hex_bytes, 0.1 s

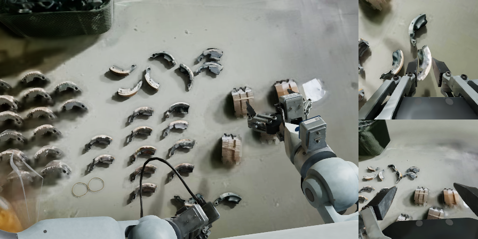R 202 975 327, -24 59 77, 96 1 29, 101. L 69 1141 59, 41 89 21, 54 -6 -84, 25. Camera 1194, 0 96 27, 100 0 0

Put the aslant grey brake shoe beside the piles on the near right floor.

8008008008008008000007E28358507E7800833FFF
